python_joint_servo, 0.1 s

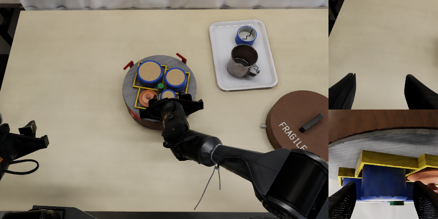R joints 55 107 -59 -79 32 -69, 340 -5 108, 73 14 -66, -19 98 0, 63. L joints 4 35 -35 2 49 -2, 198 321 245, 73 11 -67, 14 -99 -1, 55. Camera 8 -16 849, 37 3 -93, 3 -100 -1
right.servo_j([0.962, 1.859, -1.028, -1.384, 0.561, -1.202])
right.gripper.move(0.063)
left.servo_j([0.073, 0.613, -0.618, 0.034, 0.852, -0.044])
left.gripper.move(0.055)

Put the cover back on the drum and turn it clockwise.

right.servo_j([1.016, 1.756, -0.981, -1.285, 0.621, -1.268])
right.gripper.move(0.064)
